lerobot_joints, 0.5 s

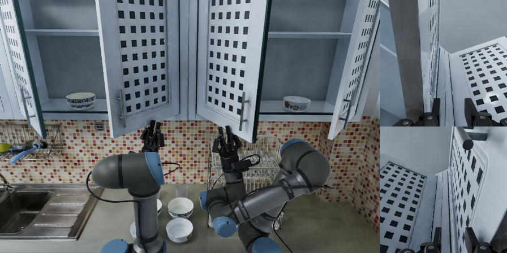R joints 9 -67 -137 106 65 -72, 221 -138 652, 38 18 91, 43 -90 0, 31. L joints -79 -87 -127 111 75 -50, 293 153 647, 23 -21 95, -65 -76 -1, 31. Camera -774 10 1057, 93 -1 -37, -1 -100 0
{"right_j1.pos": 9.3, "right_j2.pos": -67.1, "right_j3.pos": -137.3, "right_j4.pos": 105.6, "right_j5.pos": 64.8, "right_j6.pos": -71.6, "right_grip.pos": 35, "left_j1.pos": -79.4, "left_j2.pos": -87.0, "left_j3.pos": -127.1, "left_j4.pos": 110.9, "left_j5.pos": 75.1, "left_j6.pos": -49.6, "left_grip.pos": 36}

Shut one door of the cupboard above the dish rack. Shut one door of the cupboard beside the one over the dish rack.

{"right_j1.pos": 5.2, "right_j2.pos": -66.9, "right_j3.pos": -136.6, "right_j4.pos": 107.2, "right_j5.pos": 63.7, "right_j6.pos": -77.6, "right_grip.pos": 36, "left_j1.pos": -72.5, "left_j2.pos": -85.5, "left_j3.pos": -128.3, "left_j4.pos": 109.8, "left_j5.pos": 73.5, "left_j6.pos": -51.6, "left_grip.pos": 35}
